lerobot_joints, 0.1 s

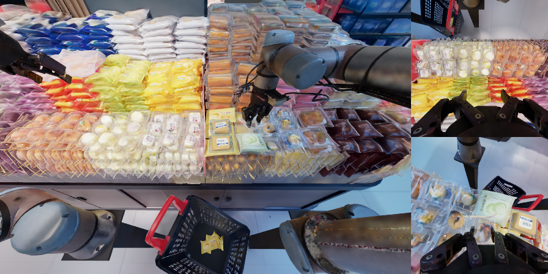R joints 102 -94 111 -101 -89 -10, 382 -201 367, -10 -1 -100, -37 93 3, 42. L joints 71 -126 113 -102 -81 -16, 374 479 569, 46 1 -89, 0 100 1, 88. Camera -44 1 813, 62 1 -79, 1 -100 0
{"right_j1.pos": 101.7, "right_j2.pos": -93.9, "right_j3.pos": 110.7, "right_j4.pos": -100.7, "right_j5.pos": -89.1, "right_j6.pos": -9.7, "right_grip.pos": 48, "left_j1.pos": 71.2, "left_j2.pos": -125.9, "left_j3.pos": 113.0, "left_j4.pos": -102.3, "left_j5.pos": -80.9, "left_j6.pos": -16.0, "left_grip.pos": 100}

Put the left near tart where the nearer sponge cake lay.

{"right_j1.pos": 102.0, "right_j2.pos": -91.7, "right_j3.pos": 112.2, "right_j4.pos": -106.0, "right_j5.pos": -85.6, "right_j6.pos": 6.2, "right_grip.pos": 47, "left_j1.pos": 71.2, "left_j2.pos": -125.9, "left_j3.pos": 113.0, "left_j4.pos": -102.3, "left_j5.pos": -80.9, "left_j6.pos": -16.0, "left_grip.pos": 100}
